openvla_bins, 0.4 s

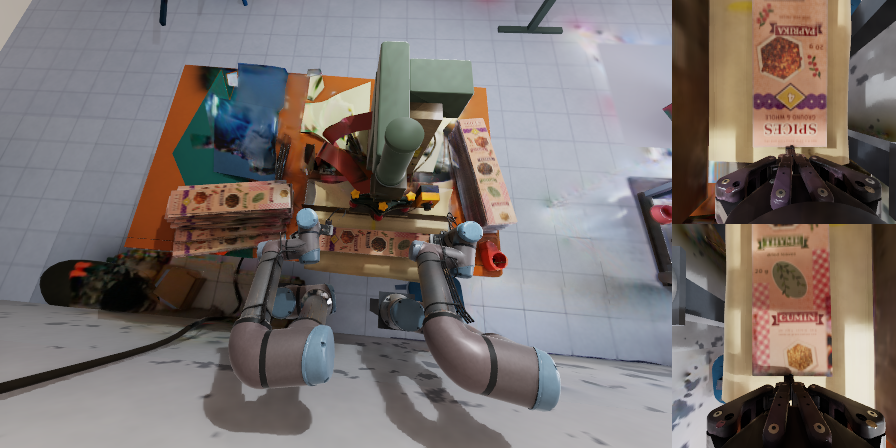R 475 111 1133, 3 28 96, 9 -96 28, 1. L -99 64 1161, 1 28 96, -9 96 -27, 0. Camera 1182, -3 -28 -96

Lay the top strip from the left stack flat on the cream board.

130 128 129 128 128 128 1 130 129 130 127 129 127 0
